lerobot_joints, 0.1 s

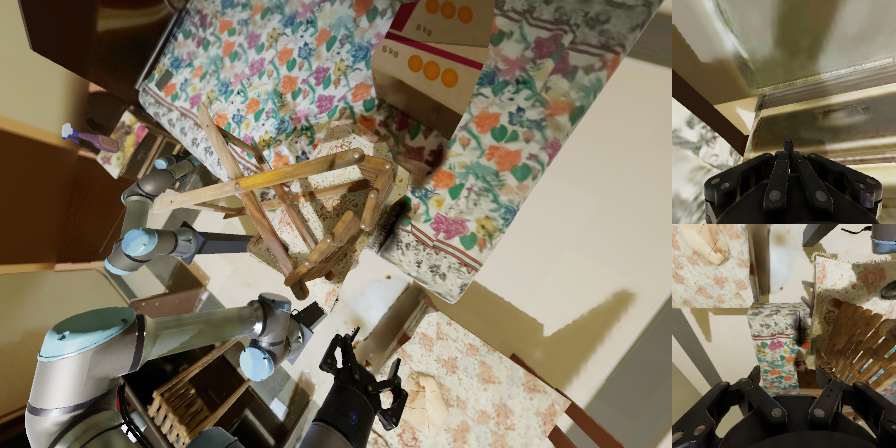R joints 23 -114 104 -92 -64 -62, 372 -584 1004, 47 2 -88, 2 100 3, 87. L joints 155 21 27 -182 -85 -6, 232 1244 196, 19 66 -72, -96 27 0, 0. Camera 555 -513 1458, -6 28 -96, 54 -80 -27
{"right_j1.pos": 23.0, "right_j2.pos": -113.8, "right_j3.pos": 104.3, "right_j4.pos": -92.2, "right_j5.pos": -64.0, "right_j6.pos": -61.7, "right_grip.pos": 100, "left_j1.pos": 155.4, "left_j2.pos": 21.1, "left_j3.pos": 27.5, "left_j4.pos": -182.2, "left_j5.pos": -84.8, "left_j6.pos": -5.9, "left_grip.pos": 0}

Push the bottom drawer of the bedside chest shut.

{"right_j1.pos": 23.0, "right_j2.pos": -113.8, "right_j3.pos": 104.3, "right_j4.pos": -92.2, "right_j5.pos": -64.0, "right_j6.pos": -61.7, "right_grip.pos": 100, "left_j1.pos": 155.6, "left_j2.pos": 22.1, "left_j3.pos": 26.0, "left_j4.pos": -181.4, "left_j5.pos": -85.0, "left_j6.pos": -5.7, "left_grip.pos": 0}
